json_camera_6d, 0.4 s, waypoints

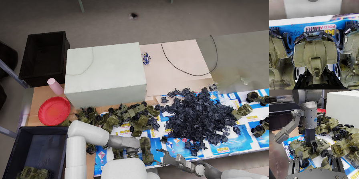R 136 409 1061, -93 -24 29, 35 -82 44, 58. L -16 444 1210, 1 49 87, -99 12 -6, 26. Camera 1352, -1 -49 -87
{"right": {"position": [0.136, 0.409, 1.061], "rotation": [-0.136, -0.513, -0.848, 0.351, -0.825, 0.443], "gripper": 0.058}, "left": {"position": [-0.016, 0.444, 1.210], "rotation": [0.128, 0.863, -0.489, -0.992, 0.116, -0.056], "gripper": 0.026}}

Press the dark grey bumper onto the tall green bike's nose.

{"right": {"position": [0.136, 0.408, 1.060], "rotation": [-0.136, -0.513, -0.848, 0.352, -0.825, 0.443], "gripper": 0.058}, "left": {"position": [-0.015, 0.461, 1.235], "rotation": [0.133, 0.856, -0.499, -0.991, 0.121, -0.056], "gripper": 0.000}}
